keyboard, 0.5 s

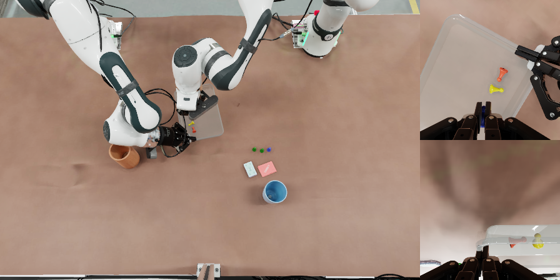R -89 1007 378, 73 67 16, -21 0 98, 4. L -88 960 477, -2 100 -2, -78 -2 -63, 8. Camera 1037, -2 94 35, 100 2 0

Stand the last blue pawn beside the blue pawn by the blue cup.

R> x4 L> d76 r8 s34 e50 x8
